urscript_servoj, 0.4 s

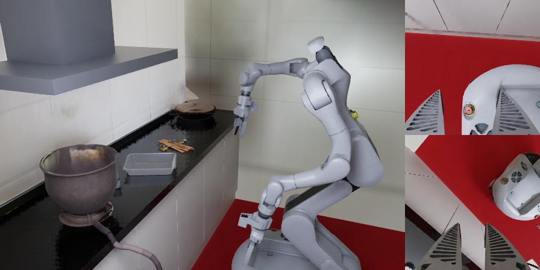R joints -18 -88 -36 -123 -129 75 -36, 415 -369 97, 12 12 -99, -69 73 0, 54. L joints 83 0 0 -102 1 54 0, 230 233 -285, 26 1 -97, 0 -100 -1, 119. Base. Camera 16 1635 832, 28 -90 -34, -95 -30 0
servoj([-0.3079, -1.5422, -0.6320, -2.1536, -2.2547, 1.3026, -0.6369]) # right
rq_move(140) # right
servoj([1.4493, -0.0009, -0.0040, -1.7776, 0.0102, 0.9340, -0.0039]) # left
rq_move(2) # left
set_base([0.000, 0.000, 0.0000])

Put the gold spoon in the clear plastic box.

rq_move(141) # right
set_base([0.019, -0.002, 0.0090])
